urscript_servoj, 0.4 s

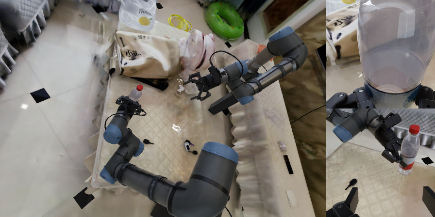R joints -21 -114 -95 -6 81 5, 449 103 299, 43 70 -57, 85 -53 0, 87. L joints -87 -128 -105 -17 27 67, 650 237 117, 20 -88 -42, -97 -22 0, 52. Camera 542 692 957, -6 -53 -84, -77 -52 38
servoj([-0.3748, -1.9983, -1.6536, -0.0970, 1.4222, 0.0933]) # right
rq_move(1) # right
servoj([-1.5134, -2.2301, -1.8363, -0.3023, 0.4680, 1.1729]) # left
rq_move(103) # left

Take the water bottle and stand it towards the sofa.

servoj([-0.3753, -2.0005, -1.6575, -0.0980, 1.4208, 0.0930]) # right
rq_move(0) # right
servoj([-1.5127, -2.3296, -1.7752, -0.2650, 0.4670, 1.1732]) # left
rq_move(220) # left
